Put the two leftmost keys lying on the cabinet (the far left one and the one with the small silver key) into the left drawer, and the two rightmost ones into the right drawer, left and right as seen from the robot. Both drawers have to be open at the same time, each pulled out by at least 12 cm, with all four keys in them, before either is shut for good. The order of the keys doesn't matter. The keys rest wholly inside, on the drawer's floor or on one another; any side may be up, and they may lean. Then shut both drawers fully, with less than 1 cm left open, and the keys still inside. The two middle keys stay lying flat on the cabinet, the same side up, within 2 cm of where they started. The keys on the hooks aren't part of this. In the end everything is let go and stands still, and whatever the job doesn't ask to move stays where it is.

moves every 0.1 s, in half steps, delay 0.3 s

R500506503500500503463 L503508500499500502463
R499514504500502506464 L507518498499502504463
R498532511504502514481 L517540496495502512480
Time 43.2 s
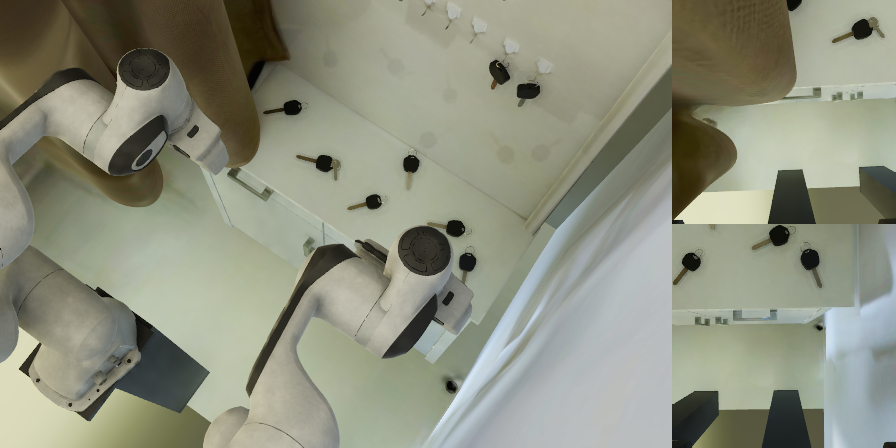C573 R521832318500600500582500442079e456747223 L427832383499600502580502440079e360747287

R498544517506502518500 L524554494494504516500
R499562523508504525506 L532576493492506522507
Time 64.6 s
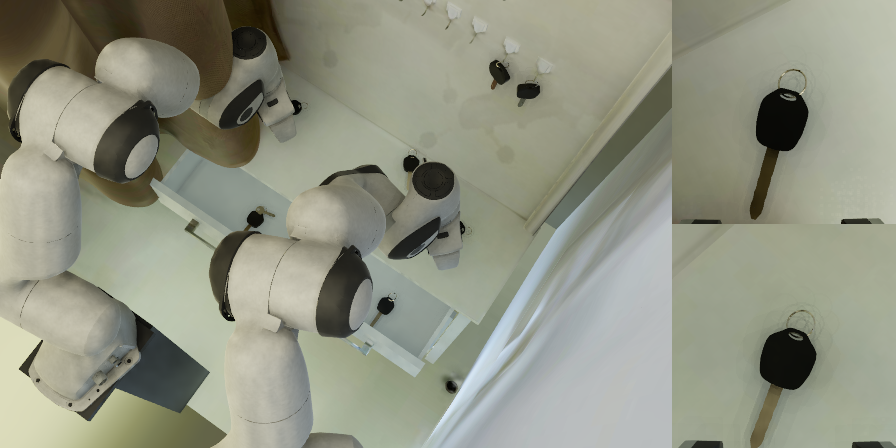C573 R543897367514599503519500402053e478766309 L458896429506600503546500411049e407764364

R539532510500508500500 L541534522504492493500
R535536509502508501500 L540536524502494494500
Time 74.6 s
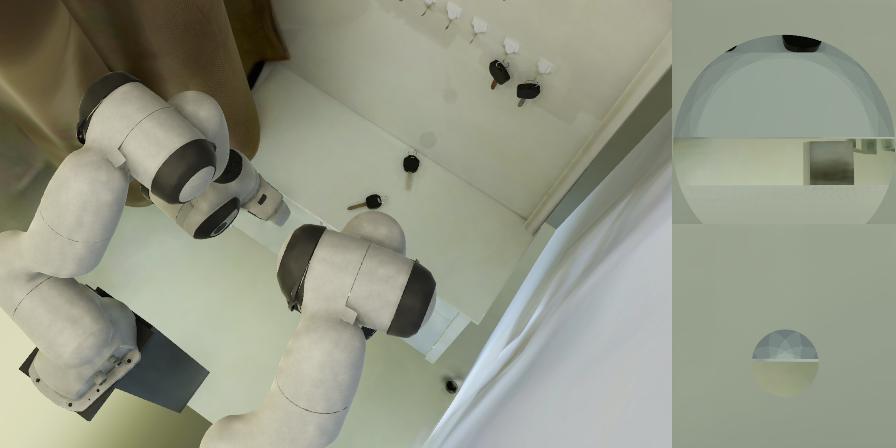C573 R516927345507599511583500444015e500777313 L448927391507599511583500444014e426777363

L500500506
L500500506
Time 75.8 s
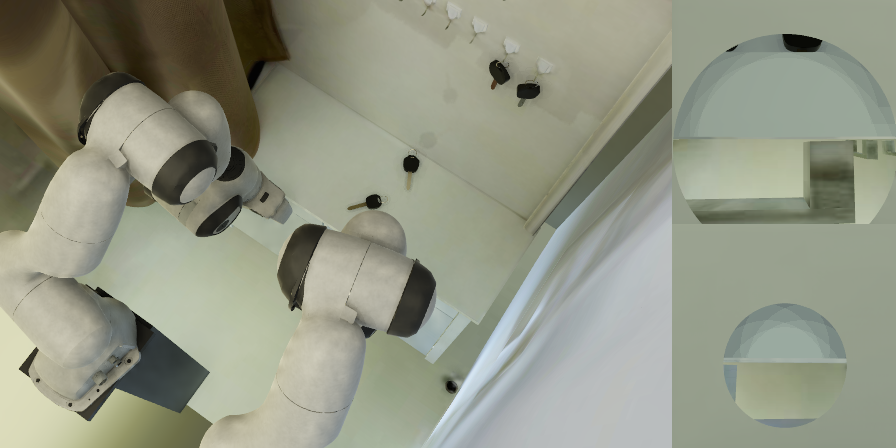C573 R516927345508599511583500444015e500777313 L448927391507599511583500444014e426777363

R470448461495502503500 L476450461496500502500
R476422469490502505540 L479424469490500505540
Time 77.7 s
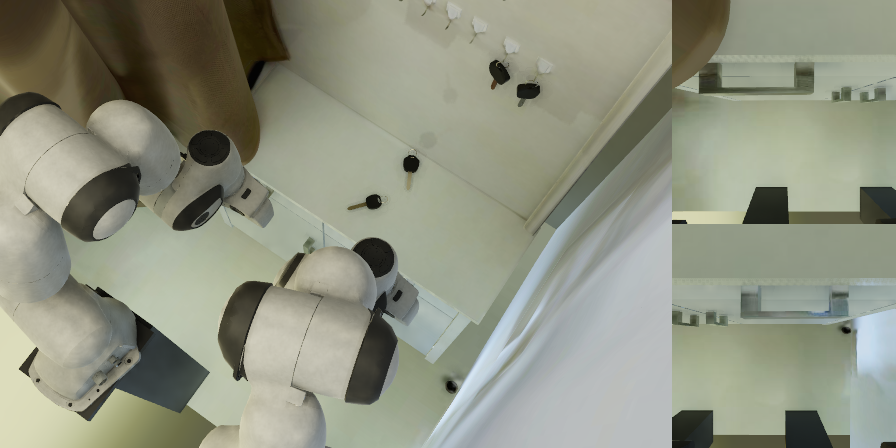C573 R508899333500600500583500444077e485750288 L440899379500600500583500444076e406750342

hold
hold
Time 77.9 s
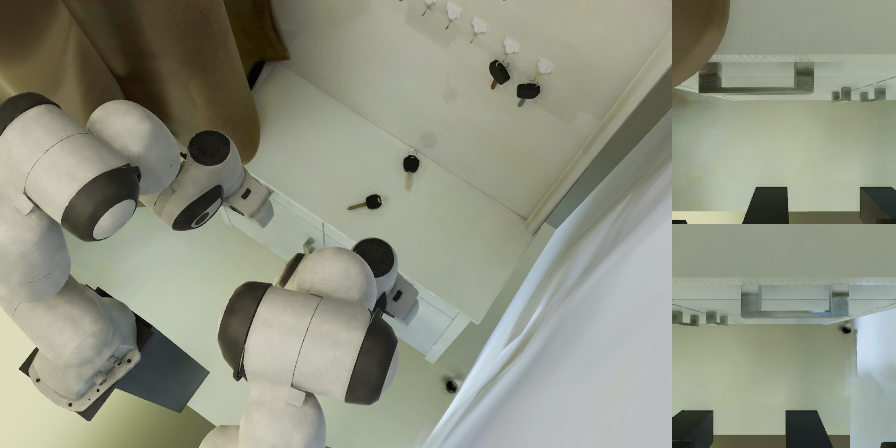C573 R508899333500600500583500444077e485750287 L440899379500600500583500444076e406750342

hold
hold
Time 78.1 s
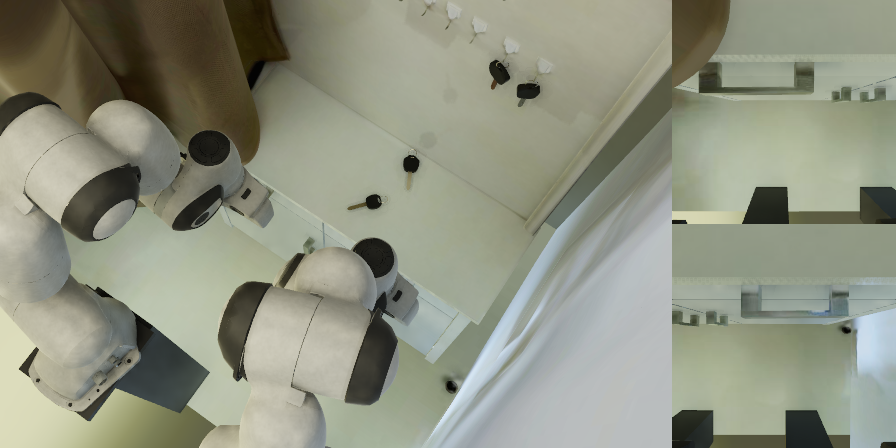C573 R508899333500600500583500444077e485750287 L440899379500600500583500444076e406750342

hold
hold
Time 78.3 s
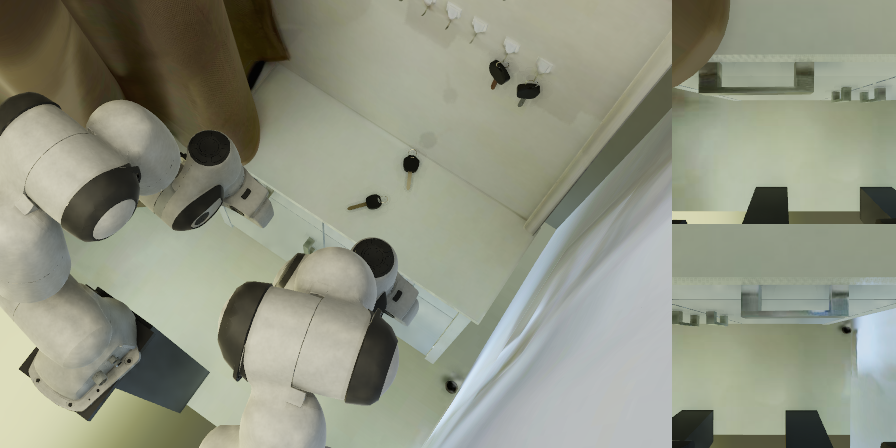C573 R508899333500600500583500444077e485750287 L440899379500600500583500444076e406750342

hold
hold
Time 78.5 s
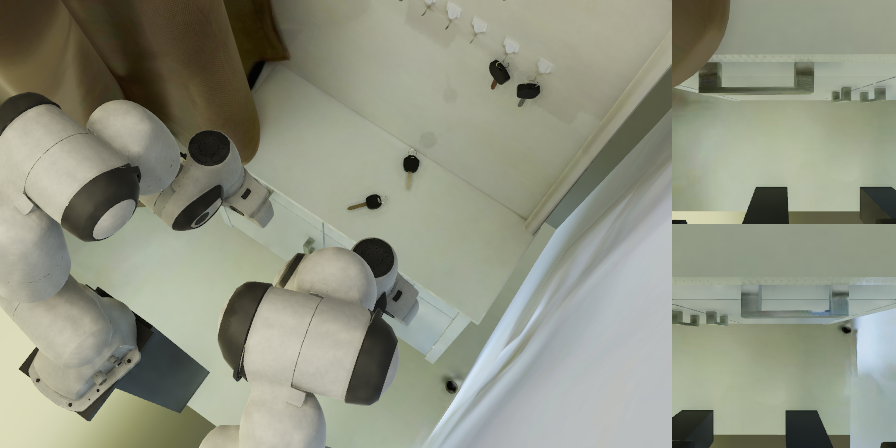C573 R508899333500600500583500444077e485750287 L440899379500600500583500444076e406750342

done
